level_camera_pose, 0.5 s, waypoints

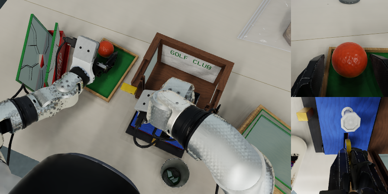R 79 622 166, 13 99 -6, 43 0 91, 5. L -108 651 385, 42 34 84, 89 0 -45, 60. Camera 681, 0 93 36, 100 0 0
R520655292513599494543500591005 L473663346542534584589500455060

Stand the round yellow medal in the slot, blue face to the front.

R519656292513599494543499590000 L473663346543534584589500455061
